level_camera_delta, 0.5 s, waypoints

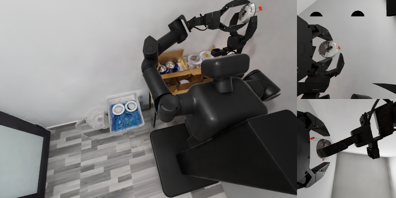R 473 277 657, -17 -95 25, 11 -27 -96, 107. L 481 288 651, 94 -31 -16, 19 85 -49, 79. Camera 885, 0 86 51, 100 0 0

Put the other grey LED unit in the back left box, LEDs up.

R500500500500500500457 L499499501500500500479
